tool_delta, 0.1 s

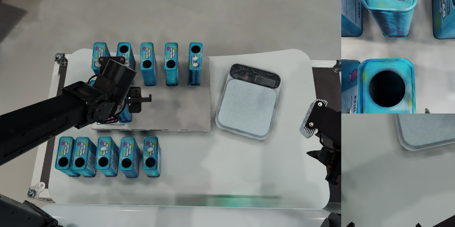R 284 696 190, -37 91 20, 50 1 86, 44. L -159 762 333, -2 89 46, 100 2 2, 51. Camera 872, -4 93 36, 100 4 0

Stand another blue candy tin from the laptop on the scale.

R500500500500500500499 L501502503498500501501
